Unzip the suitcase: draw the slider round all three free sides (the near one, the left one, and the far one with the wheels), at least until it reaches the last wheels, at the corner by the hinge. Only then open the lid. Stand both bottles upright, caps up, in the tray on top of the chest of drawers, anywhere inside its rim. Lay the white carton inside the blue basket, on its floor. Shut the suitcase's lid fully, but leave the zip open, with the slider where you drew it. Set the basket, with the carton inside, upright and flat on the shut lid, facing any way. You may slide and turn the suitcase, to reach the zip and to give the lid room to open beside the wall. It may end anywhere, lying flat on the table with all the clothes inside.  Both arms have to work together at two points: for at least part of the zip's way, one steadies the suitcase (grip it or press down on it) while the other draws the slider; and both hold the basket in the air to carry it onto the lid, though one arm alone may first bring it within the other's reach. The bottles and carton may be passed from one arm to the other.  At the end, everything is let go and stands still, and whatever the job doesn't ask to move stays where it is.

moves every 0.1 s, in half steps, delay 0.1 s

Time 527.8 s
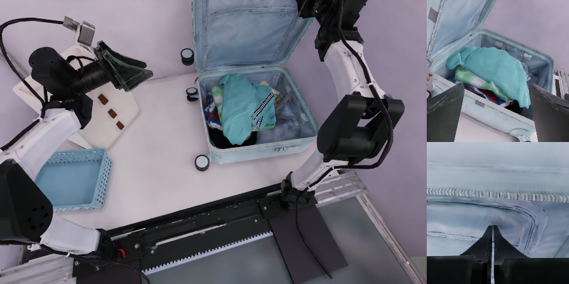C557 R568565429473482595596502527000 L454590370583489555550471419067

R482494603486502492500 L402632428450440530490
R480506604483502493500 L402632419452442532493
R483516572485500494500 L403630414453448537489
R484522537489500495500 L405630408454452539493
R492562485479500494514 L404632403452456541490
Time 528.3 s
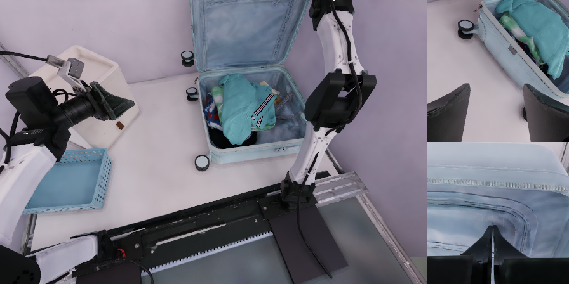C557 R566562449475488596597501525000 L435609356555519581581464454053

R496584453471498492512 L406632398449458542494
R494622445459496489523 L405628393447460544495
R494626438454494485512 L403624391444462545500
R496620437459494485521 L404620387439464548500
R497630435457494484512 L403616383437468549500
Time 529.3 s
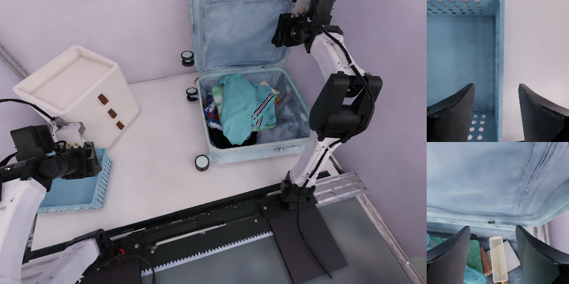C557 R567609436476539589597502526053 L403649321493580559600502510045

R501632428460492487500 L497502495500504506500
R502630426462490488500 L502502499
R502630426462490488500 L504502499
R499592442474490491500 L506502500
R498550460485492494500 L506502500
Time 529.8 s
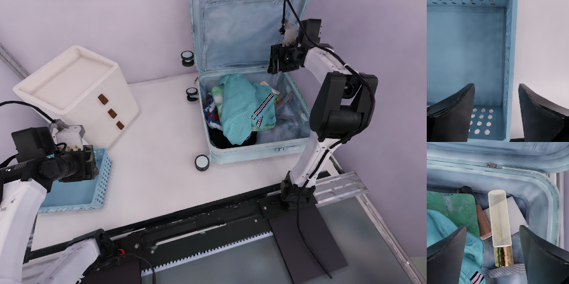C557 R568635426478561576596501527057 L401649319489581557599506510045

R496518476494494498500 L506502500
R495508482498494499500 L506502500
R493508481498494501500 L506502500
R493508481498494501500 L508502500
R493508481498494501500 L508502500
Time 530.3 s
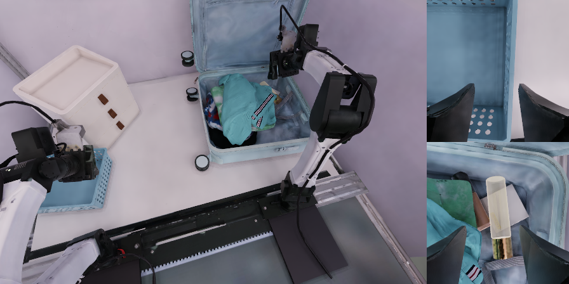C557 R569638424479564574596499528057 L401649319489581557599506510045

R493508481497494503500 L508504500
R493508481497496503500 L508504500
R492508483497496503500 L508504500
R493508481497496503500 L508504500
R493508481497496503500 L508504500
R491508481497496503500 L508504500
R493508481497496503500 L506502502
R493508481497496503500 L506502502
R492506483497496503500 L506502502
R492506483497496503500 L508502502
R492508483497496503500 L508502502
R490506483497496503500 L508502502
R490506483497496503500 L506502502
R490506483497496503500 L508502502
R492506483497496503500 L506502502
R492508483497496503500 L505500504
R492506483497496503500 L505500504
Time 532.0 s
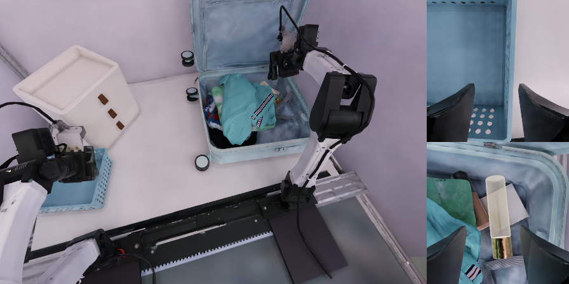C557 R569639424479565573596499528057 L401650319489581557599507509045

R492502485499494504500 L505500504
R492502485 L505500504
R492502485 L505500504
R492500485 L505500504
R491498487 L503500503
R491498487
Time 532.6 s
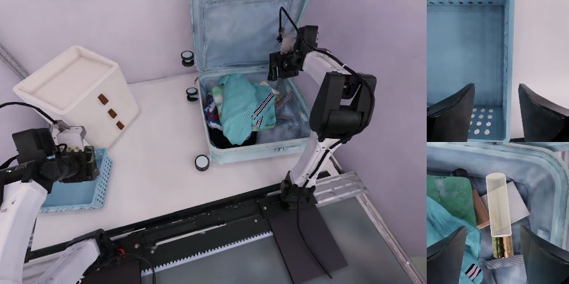C557 R569640424479565573596499528057 L401650319490581557599506509045

R491496487
R491496487
R490516508498492506500 L507514504
R488536528495490509500 L515528504
R487556548493486511500 L517542505
R487568565492484512500 L512544508
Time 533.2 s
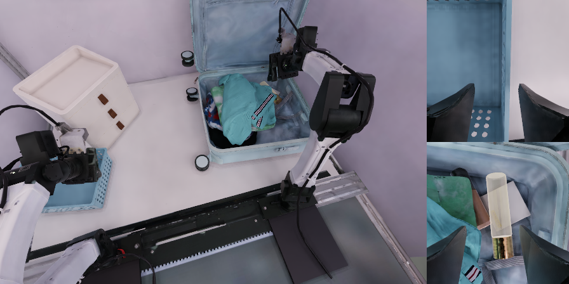C557 R569642425478567571596500529057 L403653318492582557600505507045

R487564565494484513500 L501542513506496502500
R484550560498484514500 L492542514505494504500
R483534547503484513500 L492544514505494504500
R482534535503486511500 L492546514505494504500
R484532522506488510500 L490532514505494504500
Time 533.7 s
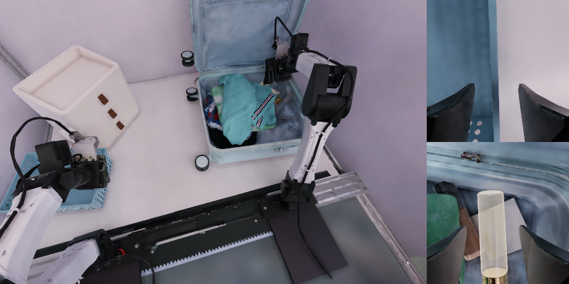C557 R569656435473570566595507532057 L405663318494582556600504505045

R487530519506490508500 L490516514505494504500
R488528515509490506500 L489498516505494504500
R489536509507490506500 L490496514505494504500
R489548503505492505500 L492498508501494502460
R488558499500492506500 L492500506499494502460
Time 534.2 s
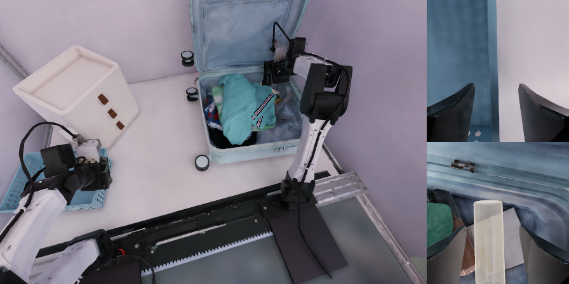C557 R569660438471568567594507534057 L405666319493581558600505506039

R488548497500492506500 L495500505499494502467
R488532499500492506500 L495502505
R488518499502492507500 L497502503
R488512499502492507500
R486514496500492506460
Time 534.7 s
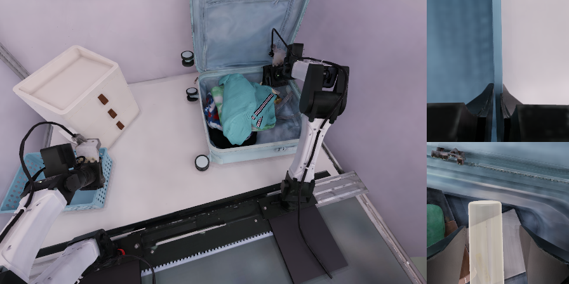C557 R569665438471568567594507534057 L404666319492581558600506506003

R487514494500492506460
R489516495498492506460
R489516493498494506465
R489516493498494506465
R489516493498494506465
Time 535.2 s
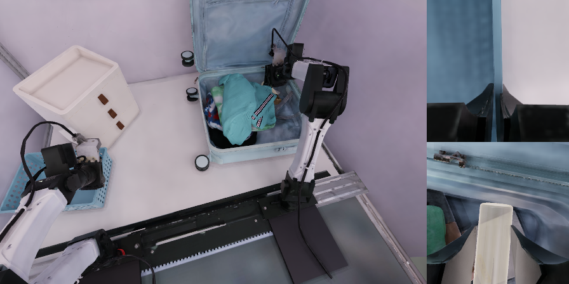C557 R569665438470568567594507534036 L404666320491581558600506507003

R489516493498494506490 L517474492499500498497
R489516493498494506490 L533448484
R489516493498494506490 L569448473499502498497
R489516493499494504490 L599456465
R493496494 L611474474499496502498
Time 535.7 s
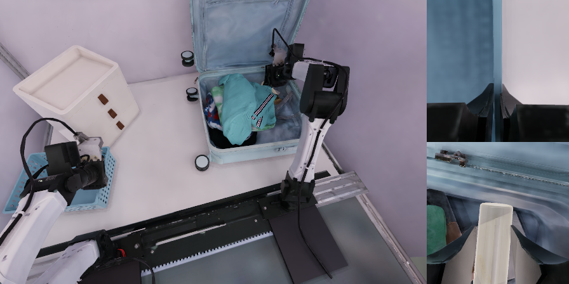C557 R568665438469567567593509535036 L411662318493581558600504506003

R497476495 L603482487501482504498
R503456497 L589486510500464508498
R503438497 L583480529504452507498
R502418499 L587476540509454506498
R505400505 L588474543513460506498
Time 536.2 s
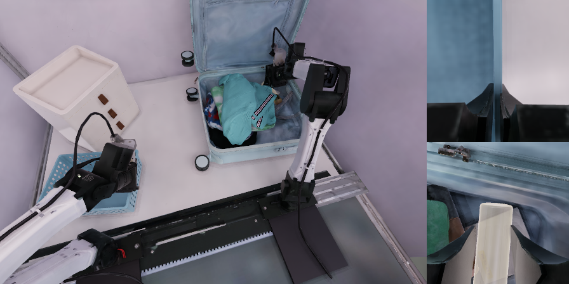C557 R568664437468569565593510536036 L436663316492584553600506507003

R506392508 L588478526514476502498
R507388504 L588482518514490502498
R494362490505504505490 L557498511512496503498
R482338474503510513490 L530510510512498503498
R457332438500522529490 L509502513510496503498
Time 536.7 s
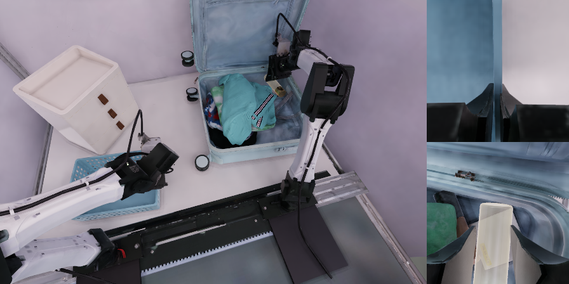C557 R570653438468570564593511535036 L454665318486583554599508514003

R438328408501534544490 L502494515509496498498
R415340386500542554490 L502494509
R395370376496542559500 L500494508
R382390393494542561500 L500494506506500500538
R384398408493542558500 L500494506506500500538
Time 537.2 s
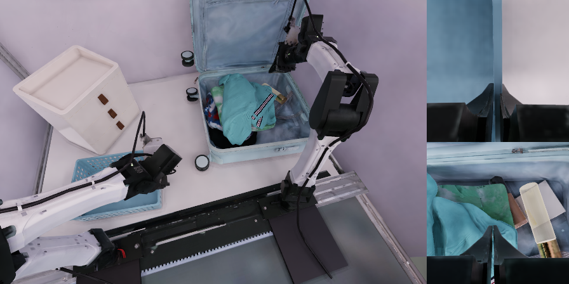C557 R560630421466563569593533516000 L454665319485582555598508516005

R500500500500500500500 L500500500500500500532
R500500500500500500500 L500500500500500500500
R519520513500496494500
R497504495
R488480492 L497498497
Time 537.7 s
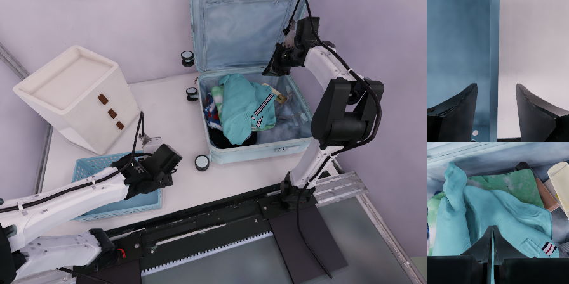C557 R555628416464563569590543509000 L455665319486582556598504519040

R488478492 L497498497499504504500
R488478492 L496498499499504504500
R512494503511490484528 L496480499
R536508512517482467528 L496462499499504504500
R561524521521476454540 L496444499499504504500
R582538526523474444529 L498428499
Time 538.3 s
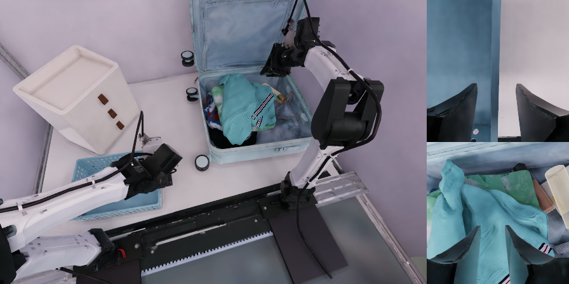C557 R556629416464563569592537515029 L455664319485582555598505519040

R593552531523474440526 L498422499
R594562534519472437512 L493420494
R567548527516480450500 L490440491499504504500
R542526520511486466500 L488460491498504506500
R524508511508494479500 L488478491498504506500
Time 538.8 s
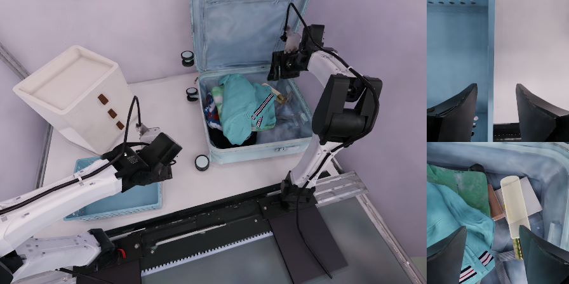C557 R568637420471564571594508532057 L457654320486582556598504519040

R518498511506498487500 L490482491499504504500
R516498509505502491500 L493480496
R514500508502502492500 L495480496
R514500508502504494500 L495480496
R513500506502504494500 L495480496
